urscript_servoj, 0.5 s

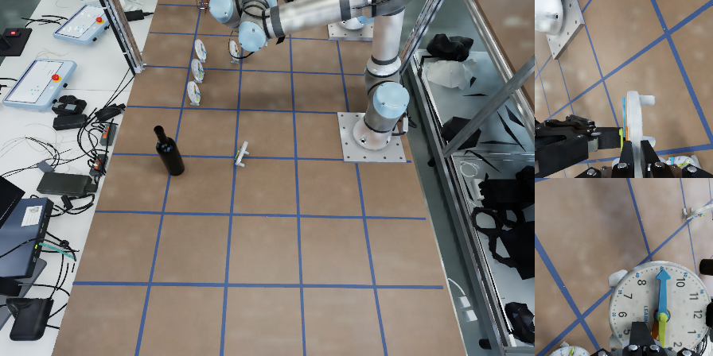R joints 95 -85 130 -162 -53 -140, 472 -26 193, 30 64 -70, 30 64 71, 0. L joints -94 -106 -95 -90 50 -151, 487 39 231, -30 -64 -71, 29 65 -70, 10. Camera 449 1126 1008, -3 -48 -88, -100 -2 4
servoj([1.6624, -1.4861, 2.2616, -2.8354, -0.9251, -2.4402]) # right
rq_move(255) # right
servoj([-1.6321, -1.8442, -1.6544, -1.5759, 0.8701, -2.6429]) # left
rq_move(226) # left

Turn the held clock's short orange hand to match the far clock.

servoj([1.6746, -1.4681, 2.1966, -2.7950, -0.9308, -2.4275]) # right
rq_move(255) # left
